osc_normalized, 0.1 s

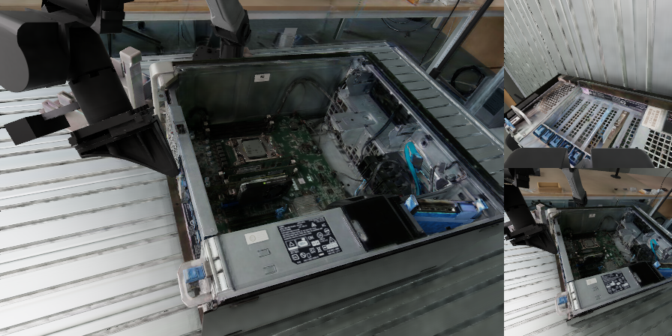R 495 57 152, 37 55 -74, -78 -25 -57, 0. Camera 746 186 497, -65 -6 -76, -25 96 15

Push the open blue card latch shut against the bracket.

[-0.004, 0.005, -0.009, 0.000, 0.000, 0.000, 1.00]
